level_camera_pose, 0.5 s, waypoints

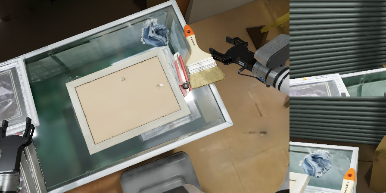R 237 642 287, -49 57 66, 82 4 57, 62. L -369 646 49, -11 29 95, 99 1 11, 62. Camera 755, 0 98 20, 100 0 0
R559661322451557566582504557062 L408661262489529595599501511062

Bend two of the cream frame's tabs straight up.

R555661316449564557573497568054 L410660262485553583598499518054
